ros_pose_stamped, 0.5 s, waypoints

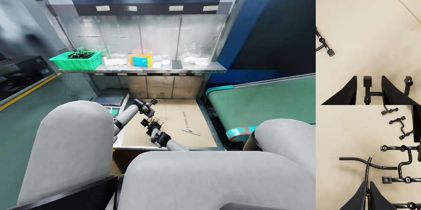R 436 126 56, 70 39 -59, 68 -61 40, 5. L 535 120 79, 36 -29 -89, -66 -75 -2, 29. Base. Camera 65 60 661, 71 1 -71, 0 -100 -1
right_pose: {position: {x: 0.4364, y: 0.1261, z: 0.0557}, orientation: {x: 0.777, y: 0.439, z: 0.451, w: 0.003}}
right_gripper: {position: 0.0049}
left_pose: {position: {x: 0.5353, y: 0.1201, z: 0.0787}, orientation: {x: 0.910, y: -0.343, z: 0.223, w: 0.073}}
left_gripper: {position: 0.0289}
base: {forward: 0.0000, left: 0.0000, turn_left: 0.000}

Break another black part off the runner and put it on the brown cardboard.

right_pose: {position: {x: 0.4366, y: 0.1256, z: 0.0555}, orientation: {x: 0.778, y: 0.439, z: 0.450, w: 0.003}}
right_gripper: {position: 0.0000}
left_pose: {position: {x: 0.5376, y: 0.1202, z: 0.0792}, orientation: {x: 0.908, y: -0.346, z: 0.225, w: 0.070}}
left_gripper: {position: 0.0000}
